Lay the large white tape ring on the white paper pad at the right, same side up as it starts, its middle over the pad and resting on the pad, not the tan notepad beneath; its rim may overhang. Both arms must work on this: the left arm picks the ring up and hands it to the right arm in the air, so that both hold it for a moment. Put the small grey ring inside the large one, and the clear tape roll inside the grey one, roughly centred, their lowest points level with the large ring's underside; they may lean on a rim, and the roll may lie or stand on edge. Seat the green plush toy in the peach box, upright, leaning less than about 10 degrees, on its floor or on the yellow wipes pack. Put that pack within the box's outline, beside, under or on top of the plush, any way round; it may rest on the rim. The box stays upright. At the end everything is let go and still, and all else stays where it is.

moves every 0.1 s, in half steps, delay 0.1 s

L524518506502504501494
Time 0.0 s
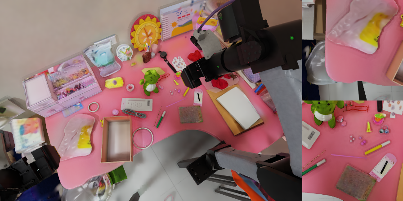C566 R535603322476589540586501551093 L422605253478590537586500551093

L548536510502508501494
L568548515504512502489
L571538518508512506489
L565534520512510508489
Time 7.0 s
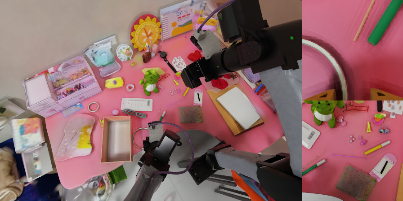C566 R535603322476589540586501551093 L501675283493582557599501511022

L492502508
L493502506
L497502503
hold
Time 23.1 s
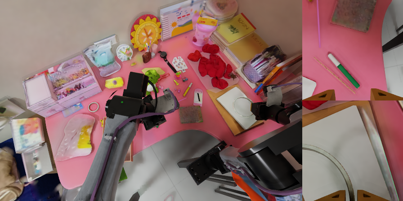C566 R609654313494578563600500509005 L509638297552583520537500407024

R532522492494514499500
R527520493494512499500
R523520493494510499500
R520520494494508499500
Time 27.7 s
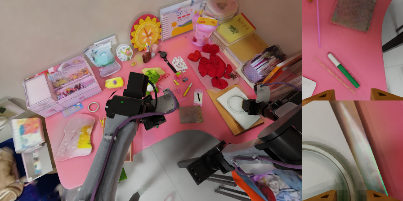C566 R613671322498580561600501502019 L508638297552583520537499407024

R498448495 L455490469499472502500
R499424488 L443466470507464503500
R484402491501496498500 L435450473513458506500
R471394491502490496500 L435450478515456507500
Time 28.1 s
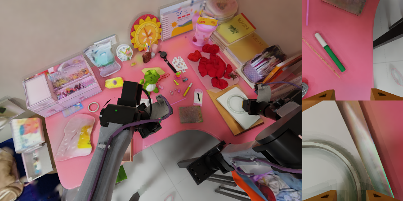C566 R612665321498580560600501502019 L501639289549585521550492414024

R467422490500490500500 L452464490515466507500
R444442497497484501511 L455476493512470508500
R428452505497480501511 L454480495512470508500
R416446513498476499505 L449478491511468509500
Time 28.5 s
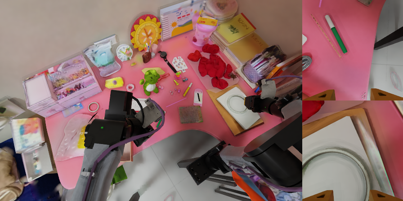C566 R605657322494581559600502508029 L495637285544585527562492422024

R416442513501476498507 L447470487513466510500
R418446512498480499507 L448466488514468508500
R420450512498480499500 L446472484511468509500
R446456509500488500500 L458478490509474509500
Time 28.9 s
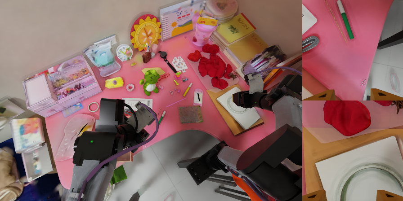C566 R591652325485581557597501524035 L489635282539586534573494432024

R449452510501490498508 L457482488508474508500
R443448514501488498508 L456482480507472510500
R426440519502484496500 L448482475507468510500
R448446514503490497500 L458480481507476510500
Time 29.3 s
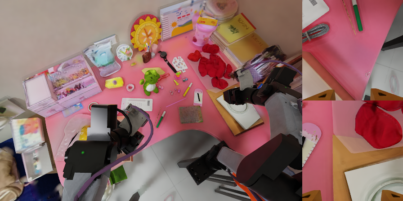C566 R580649327480582553594502533043 L484634279534586539580495440024

R449448510503492499508 L456482480505476509500
R445450510503490499508 L453486477503474508500
R429444517503484499500 L448486470503468508500
R449448512505488498500 L459484475505474509500
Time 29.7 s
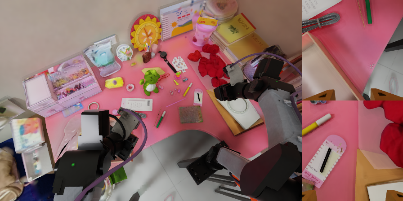C566 R569645329475583550591502542050 L478632276529586541586495450024

R450446513503490497508 L459482475505476509500
R444446512503490497508 L454486475502474510500
R428442518503484497500 L446488469500468509500
R450452513503490499500 L457488474502476510500
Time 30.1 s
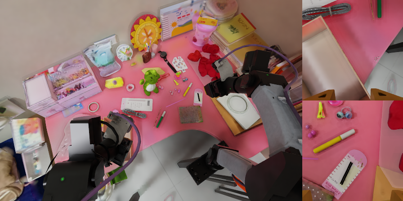C566 R558640332470582548586501551058 L473631273524587544591496460024

R453456512501492498507 L459488473502476510500
R446462513498490499507 L456488472502474510500
R428458518498484499500 L448488468500468509500
R448462514500490500500 L457488474502474510500
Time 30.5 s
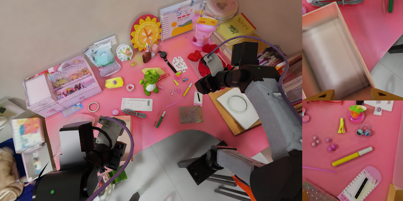C566 R548636334466583545581501559064 L468629270518587545595496470024

R451466516500492500508 L458488472502476510500
R445470515499490497508 L455488469502474510500
R425468521501484498500 L447486466500468509500
R447470516501488498500 L459488473502476510500
